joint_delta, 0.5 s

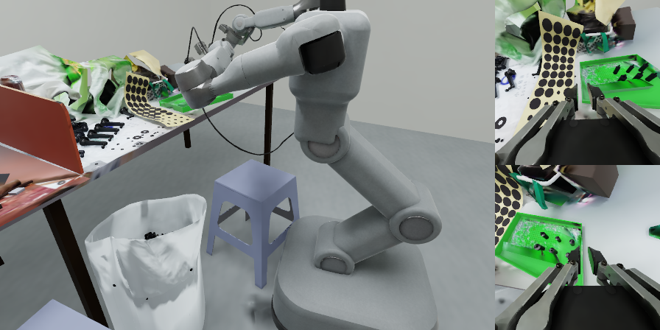R joints -117 -19 74 84 112 -40 11, 629 -484 125, 59 -1 -81, -2 -100 0, 18. L joints -8 -87 50 -84 -101 21 -68, 632 -192 114, 76 -24 -60, -30 -95 0, 17. Camera -79 984 472, 28 -83 -49, -95 -32 0

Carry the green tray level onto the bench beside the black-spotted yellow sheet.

done
